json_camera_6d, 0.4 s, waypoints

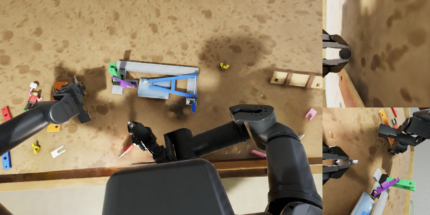R -123 81 821, -59 -44 67, 73 -66 21, 12. L -399 -103 902, -27 -37 89, -92 36 -13, 24. Camera 848, 0 -31 -95
{"right": {"position": [-0.123, 0.081, 0.821], "rotation": [-0.351, -0.611, -0.710, 0.727, -0.656, 0.205], "gripper": 0.012}, "left": {"position": [-0.399, -0.103, 0.902], "rotation": [0.275, 0.853, 0.443, -0.922, 0.364, -0.129], "gripper": 0.024}}

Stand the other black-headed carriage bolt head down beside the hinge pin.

{"right": {"position": [-0.123, 0.083, 0.821], "rotation": [-0.350, -0.612, -0.709, 0.724, -0.657, 0.210], "gripper": 0.000}, "left": {"position": [-0.399, -0.103, 0.902], "rotation": [0.275, 0.853, 0.443, -0.922, 0.365, -0.130], "gripper": 0.010}}
